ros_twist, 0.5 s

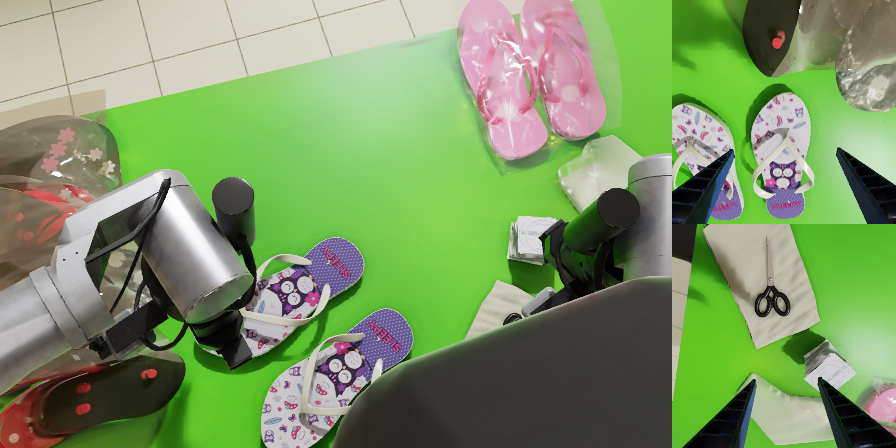R 198 -298 120, -1 1 -100, 95 32 -1, 64. L 313 143 129, -4 16 -99, 98 20 -1, 101. Camera 143 38 926, 27 -10 -96, -34 -94 0

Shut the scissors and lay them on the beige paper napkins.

right_twist: {linear: {x: 0.009, y: -0.006, z: 0.010}, angular: {x: -0.01, y: -0.01, z: 0.00}}
right_gripper: {position: 0.065}
left_twist: {linear: {x: 0.000, y: 0.000, z: 0.000}, angular: {x: 0.00, y: 0.00, z: 0.00}}
left_gripper: {position: 0.103}
